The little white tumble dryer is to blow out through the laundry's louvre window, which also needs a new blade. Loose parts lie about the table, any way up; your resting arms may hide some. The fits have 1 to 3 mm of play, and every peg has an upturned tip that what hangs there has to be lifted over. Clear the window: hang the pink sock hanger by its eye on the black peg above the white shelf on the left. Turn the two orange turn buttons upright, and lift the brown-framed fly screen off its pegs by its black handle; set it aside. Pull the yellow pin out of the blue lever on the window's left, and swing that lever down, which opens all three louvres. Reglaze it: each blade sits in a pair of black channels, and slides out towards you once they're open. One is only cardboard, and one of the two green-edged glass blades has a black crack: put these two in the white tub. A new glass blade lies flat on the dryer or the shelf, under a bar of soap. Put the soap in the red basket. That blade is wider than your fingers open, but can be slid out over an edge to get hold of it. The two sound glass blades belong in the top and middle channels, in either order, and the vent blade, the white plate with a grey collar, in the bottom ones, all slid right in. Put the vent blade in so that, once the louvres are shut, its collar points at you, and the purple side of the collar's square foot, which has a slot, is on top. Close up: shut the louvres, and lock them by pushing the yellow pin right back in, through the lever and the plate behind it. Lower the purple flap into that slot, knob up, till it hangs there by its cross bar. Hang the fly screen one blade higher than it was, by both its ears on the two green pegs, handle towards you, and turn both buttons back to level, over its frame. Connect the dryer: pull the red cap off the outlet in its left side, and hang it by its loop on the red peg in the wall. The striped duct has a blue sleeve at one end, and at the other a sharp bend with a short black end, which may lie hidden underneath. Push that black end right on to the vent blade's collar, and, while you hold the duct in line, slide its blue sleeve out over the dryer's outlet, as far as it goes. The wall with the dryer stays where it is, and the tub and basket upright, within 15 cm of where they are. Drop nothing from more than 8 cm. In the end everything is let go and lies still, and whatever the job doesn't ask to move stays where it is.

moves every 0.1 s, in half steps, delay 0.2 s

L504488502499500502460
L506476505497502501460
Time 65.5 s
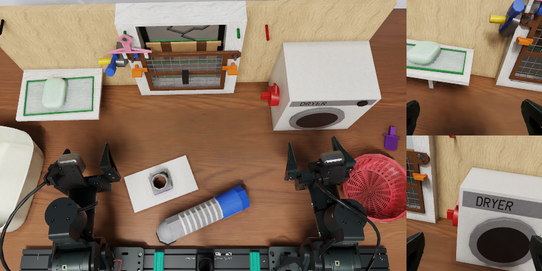C571 R561680311489506599599489511092 L436686309493517598598484510091

L515436519498502504478
L522386531503504508500
L531358554506504510500
L534358571505502512500
L547374589502500514500
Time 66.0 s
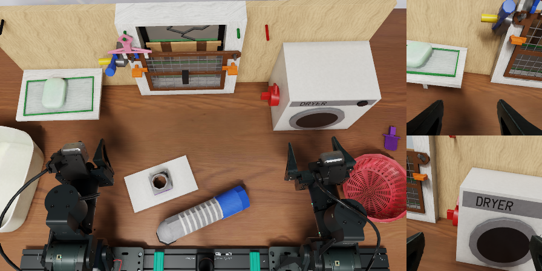C571 R561680311489506599599489511092 L440680313497524597599486507048

L555384600503500515500
L560402598506498514500
L561416592506498514500
L553434581508498511500
L544444576511496510500
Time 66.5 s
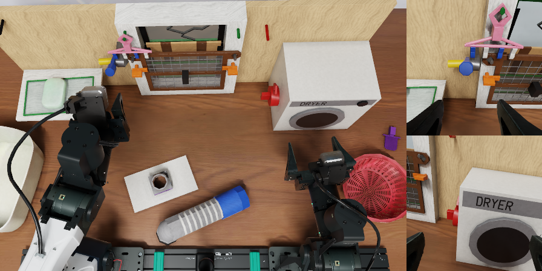C571 R561680311489506599599489511092 L453663333500530595600494502048

L525462571510496507500
L513472567509498505500
L502474553508498502500
L502472541508500502500
L498466526511500501500
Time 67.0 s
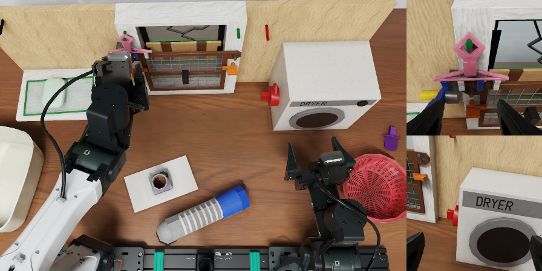C571 R561680311489506599599489511092 L461662348498530595600499502048

L498462517511500501500
L499462511509502500500
L500464509509502500500
L500464509509502500500
L501466507509502500500
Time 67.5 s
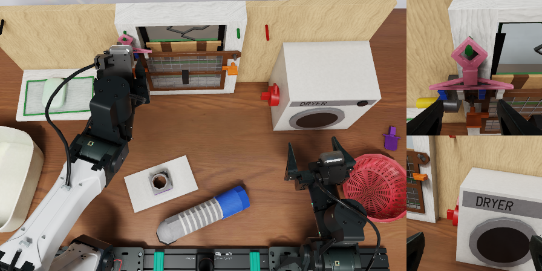C571 R561680311489506599599489511092 L460662351497530595600500503048

L501470507506502501500
L502482505
L501490503
hold
hold
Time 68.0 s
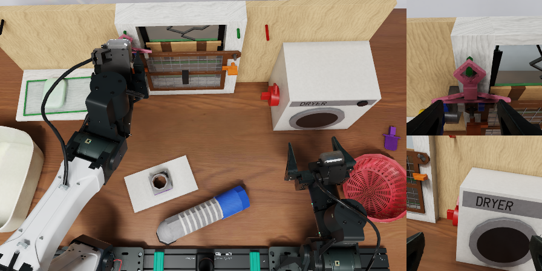C571 R561680311489506599599489511092 L461658352498526596600500502048

hold
L498506508
L498508517
L499512529
L500508536
L500504531
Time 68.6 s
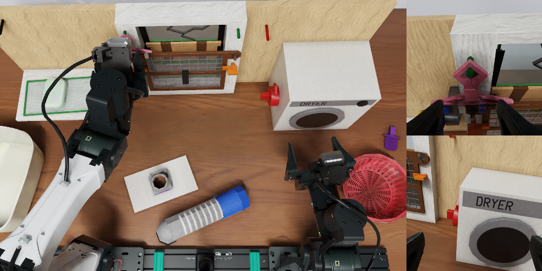C571 R561680311489506599599489511092 L460659354498527596600500502048

L501502525
L502498514
L501496507
L502496501
L502494501
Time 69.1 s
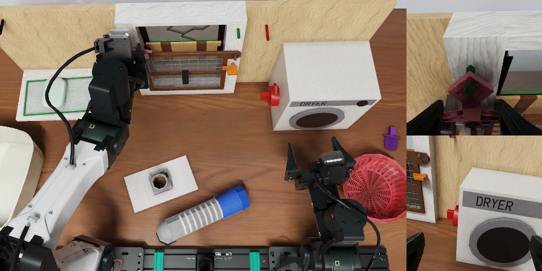C571 R561680311489506599599489511092 L460661359498528596600500502048

L502496501
L502496501
hold
hold
L502500501501498498460
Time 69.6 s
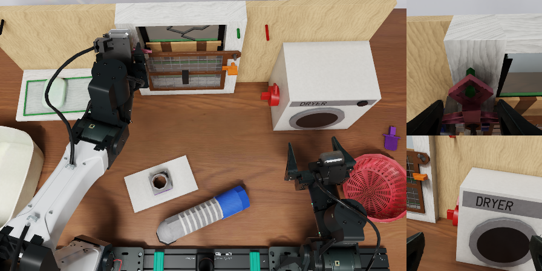C571 R561680311489506599599489511092 L460660359498527596600500502048

L500500500500498500460
L500502500500498500475
L501502498500498500487
L501502498500500500487
L498502499500498500487
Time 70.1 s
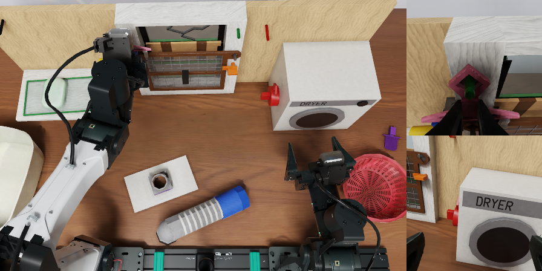C571 R561680311489506599599489511092 L460660360498527596600500502013

L498496499
L498492499
L496488498
L496484498
L499484497
L499486497
L497488496
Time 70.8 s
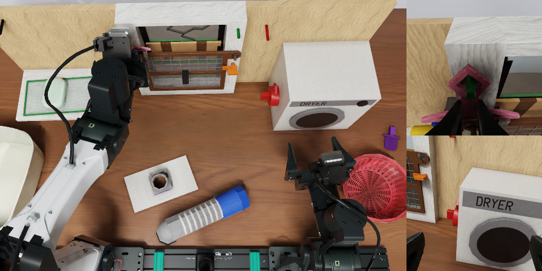C571 R561680311489506599599489511092 L460660360498527596600500502013

L499488497
L499488497
L499488497
L499488497
L499490497
L499490497
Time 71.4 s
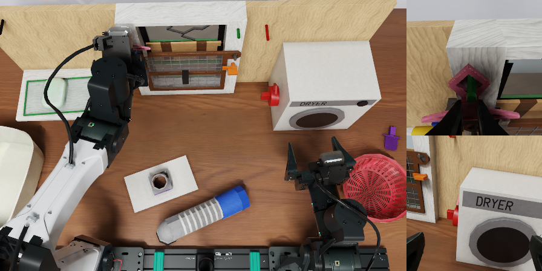C571 R561680311489506599599489511092 L460659360497527596600500503013

L499490497
L499490497
L499492497
L501494498
hold
L500500491
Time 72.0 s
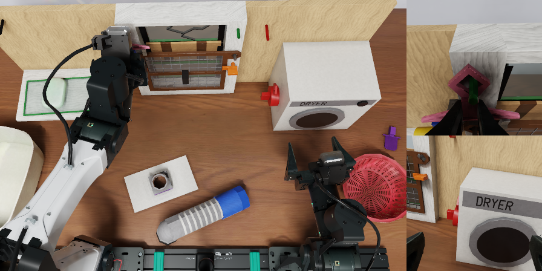C571 R561680311489506599599489511092 L459658360497527596600500503013

L502498483
L502496474
L498496468
L496490469
L497482471
L497476476
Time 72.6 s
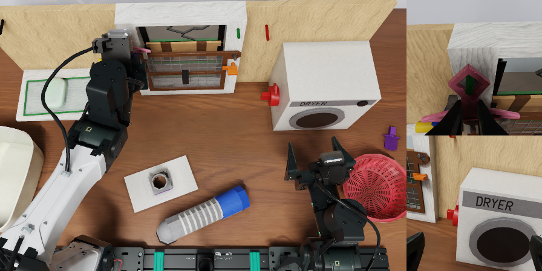C571 R561680311489506599599489511092 L460657356498528596600501502013

L495476479
L497484487
L502500496
L504510500
L505512503
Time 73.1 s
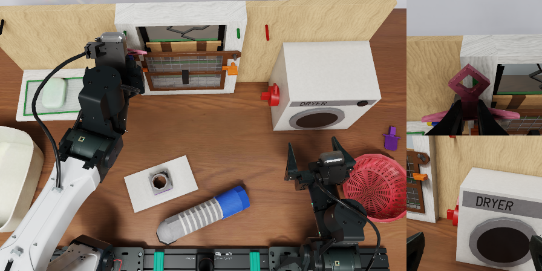C571 R561680311489506599599489511092 L459652352497525597600500503013

L505512503
L506512501
L504510502
L504510502
L501510503
L501510503
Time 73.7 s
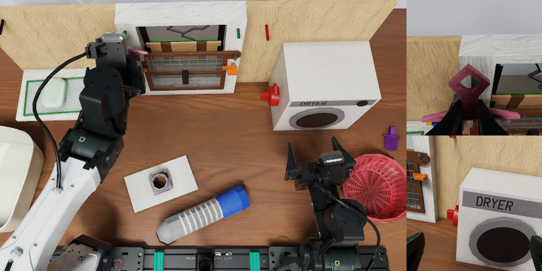C571 R561680311489506599599489511092 L460652352497525597600500503013

L501510503
L501508503
L501508503
L502506501
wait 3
L499492488
L498484477
L475464465498506499490
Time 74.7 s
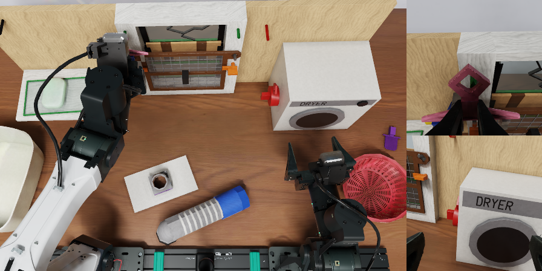C571 R561680311489506599599489511092 L460653352497527596600500503013

L452440458500512496490
L421434471506518492490
L403440487512524490490
L393468495512526495490
L393486495512530499490
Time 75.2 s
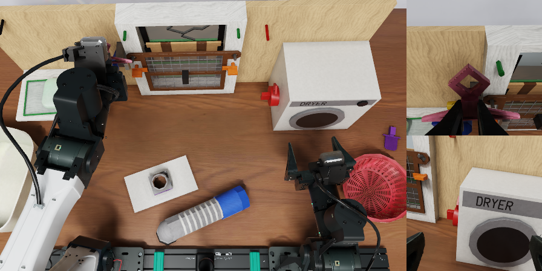C571 R561680311489506599599489511092 L448651347498532595600498503013

L394498493516528504490
L395522491513524505490
L396554488506518505490
L395566485504512506490
L408562482503508508490
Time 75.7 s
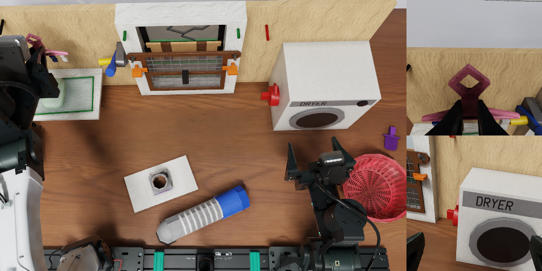C571 R561680311489506599599489511092 L417647347500521598600496501013

L418560481501506507490
L442550500499504506490
L458540521500504504490
L481528529500506504490
L489510526
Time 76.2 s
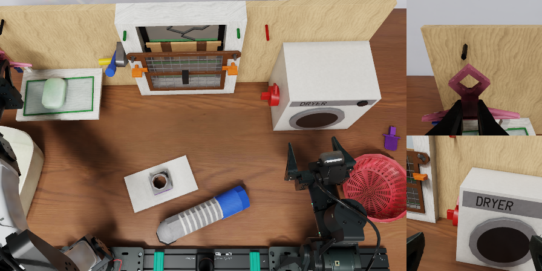C571 R561680311489506599599489511092 L397657347497519598600498503013

L497488514504504506490
L496476507505502507490
L498480504505502507490
L499482502505502507490
L499484502504502506490
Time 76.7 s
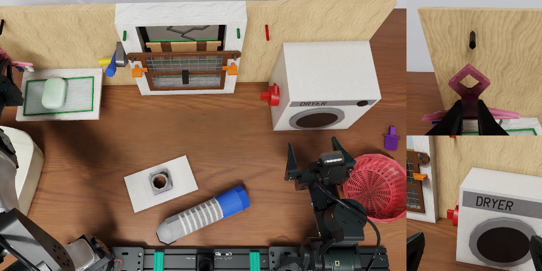C571 R561680311489506599599489511092 L395661350498521598600497503013

L499484502504502506490
L499486502504502506490
L500492500
L503496499
hold
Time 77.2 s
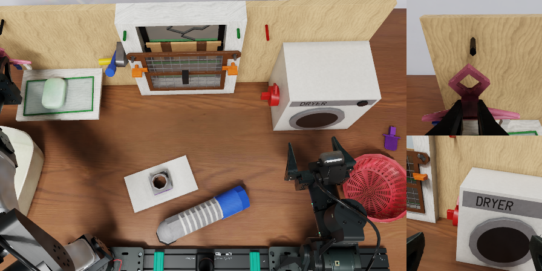C571 R561680311489506599599489511092 L394660350498519598600499502013

hold
L501498507
L502496514
L503496524
L504502531
L501504530
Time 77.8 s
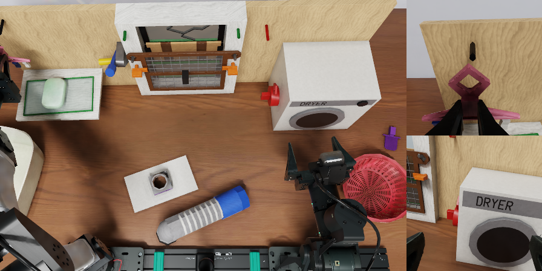C571 R561680311489506599599489511092 L394659351498518598600501502013

L497504528
L494504517
L493504510
L494506504
L494506504
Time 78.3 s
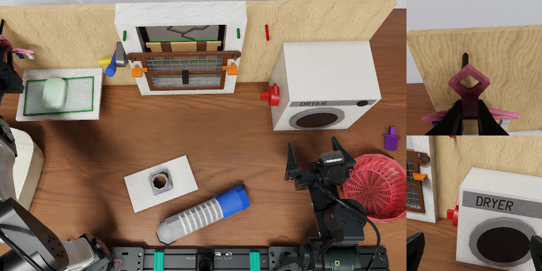C571 R561680311489506599599489511092 L396658356501518598600501499013

L494508504
L496506504
L496506503
L497502501
hold
hold
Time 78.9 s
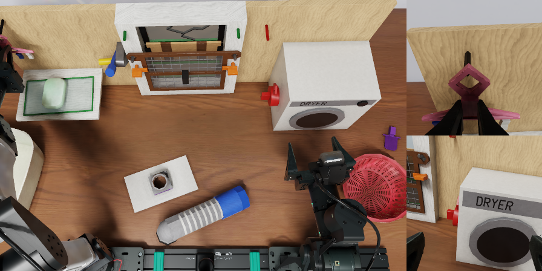C571 R561680311489506599599489511092 L395659357499518598600501501013

hold
hold
L501502507
L501502516
L501502525501502498490
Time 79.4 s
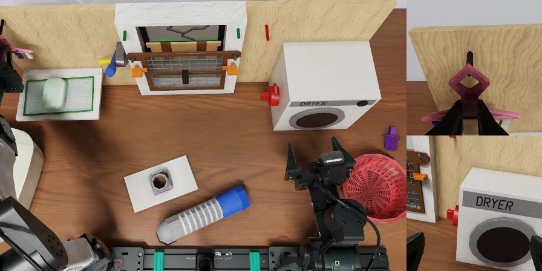C571 R561680311489506599599489511092 L395659357498519598600501502013

L499500529
L498498526
L500498522
L500498513
L499498506
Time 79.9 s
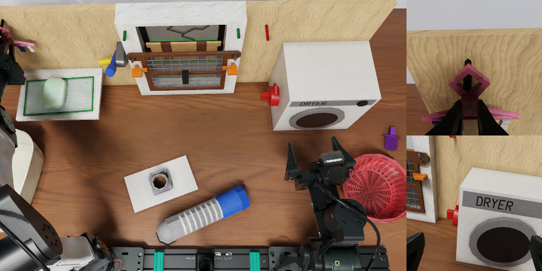C571 R561680311489506599599489511092 L395659362500519598600499500013

hold
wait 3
L498506499502498501490
L498512499502496501490
L499518497
L502522496
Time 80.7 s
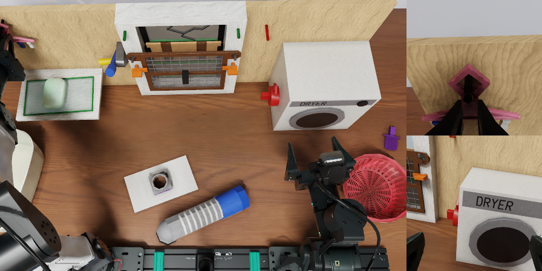C571 R561680311489506599599489511092 L395658363499517599600501501013

L501522494
L501522494
L501522494
L501524494
L501522494
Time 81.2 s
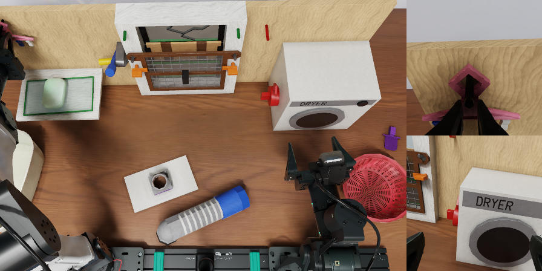C571 R561680311489506599599489511092 L395658364498516599600501502013

L503516495
L502508496
L501504498
hold
hold
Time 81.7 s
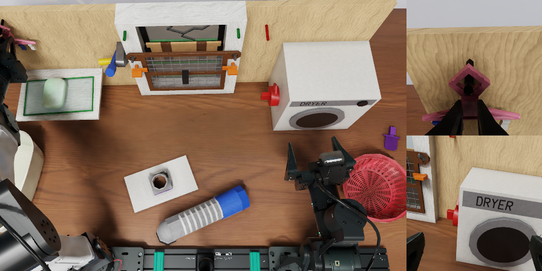C571 R561680311489506599599489511092 L395660363498517598600500502013

hold
L501500498500500500535
L501500498500500500535
L501498498500500500524
hold
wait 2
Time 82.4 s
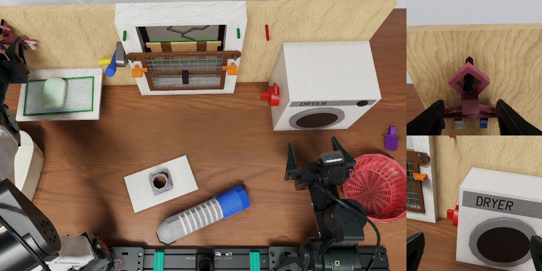C571 R561680311489506599599489511092 L395661363498518598600500502047

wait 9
L499494484502500501494
L501490467502500501494
L503486437500500500500
L502482416501502498500
L515490436495504475500
L533502470487508451500
L556520504476508418500
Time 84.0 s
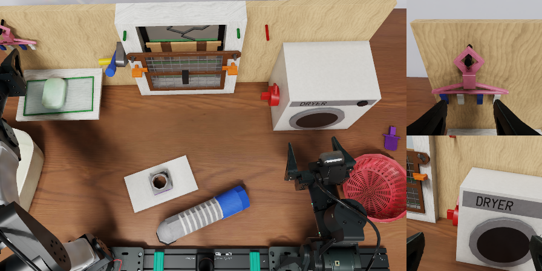C571 R561680311489506599599489511092 L396659353496519598600498504042

L568516521470504400500
L583498531467498389500
L588498534459492383500
L590508526449484380500
L592510518443478382500
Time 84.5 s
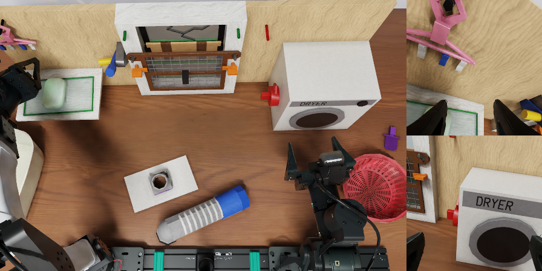C571 R561680311489506599599489511092 L408665351513541591583446512042

L589502509440472389500
L588498504436470396500
L580498507441470412500
L573500510448472426500
L558514527465480449500
